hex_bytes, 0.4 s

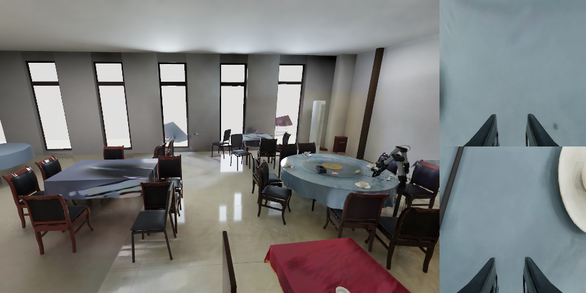R 2716 1239 3253, -5 79 62, 60 -46 65, 22. L 2344 1228 2887, -68 73 7, 68 57 46, 23. Camera 1235, 0 25 97, 100 0 0

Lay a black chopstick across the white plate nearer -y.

7B75E86F2A92852BE2C7E92AC4A5374C3781575C68
